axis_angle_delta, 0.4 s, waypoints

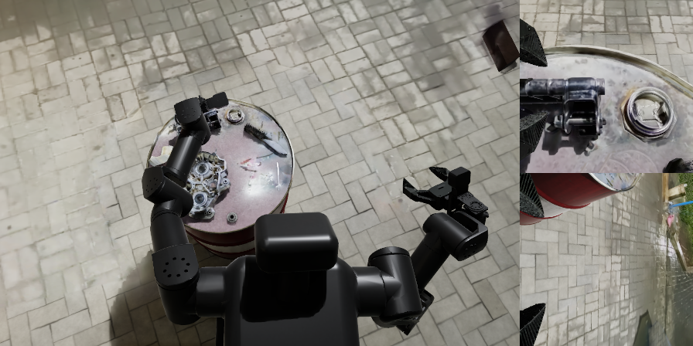R 376 -446 212, 76 30 -57, 37 -93 1, 95. L 675 297 60, 38 5 -92, -87 -32 -37, 55. Camera -19 53 1298, 34 0 -94, -1 -100 -1

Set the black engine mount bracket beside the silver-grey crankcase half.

left position: 0.1 0.0 0.1; rotation: -0.08 0.01 1.00 0.5; gripper: 1.4
